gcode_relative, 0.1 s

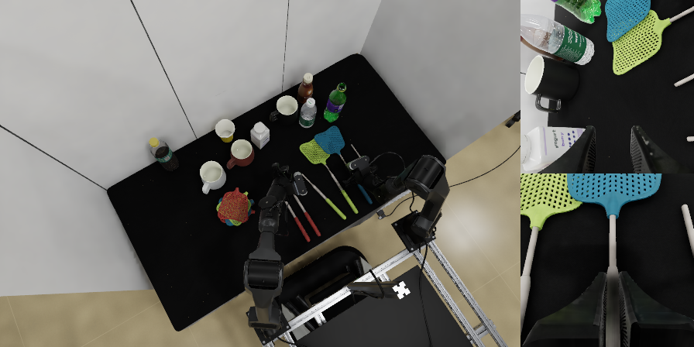R 301 -240 17, 73 2 -69, -1 -100 -4, 8. L 380 2 131, 51 -60 -61, -75 4 -66, 25. Camera 85 254 1362, 26 -13 -96, -49 -87 -1

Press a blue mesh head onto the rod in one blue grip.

T1 G91 G1 X-0.4 Y-0.4 Z0.2 A0.0 B0.0 C0.0 S0.0
T2 G91 G1 X-5.9 Y12.6 Z4.1 A0.5 B0.5 C2.4 S25.8
